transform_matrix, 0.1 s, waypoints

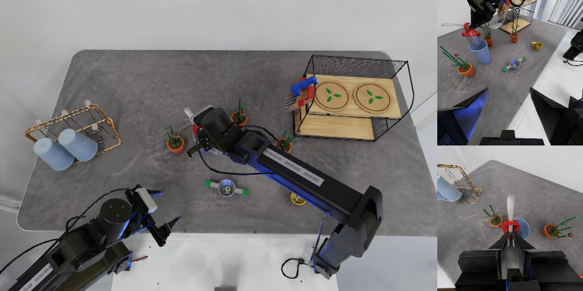R 346 53 199, 55 44 -71, 59 -81 -4, 8. L 133 147 173, 47 -61 -63, -78 -63 2, 84. Camera -7 2 887, 41 1 -91, 1 -100 -1
right matrix: 0.595 0.590 0.546 0.346 0.398 -0.806 0.438 0.053 0.698 -0.044 -0.714 0.199; gripper: 0.008
left matrix: 0.413 -0.777 0.474 0.133 -0.482 -0.629 -0.610 0.147 0.772 0.023 -0.635 0.173; gripper: 0.084

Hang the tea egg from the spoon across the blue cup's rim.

right matrix: 0.607 0.538 0.585 0.361 0.367 -0.843 0.394 0.052 0.705 -0.025 -0.709 0.193; gripper: 0.000
left matrix: 0.417 -0.779 0.468 0.133 -0.484 -0.626 -0.611 0.147 0.770 0.028 -0.638 0.172; gripper: 0.085
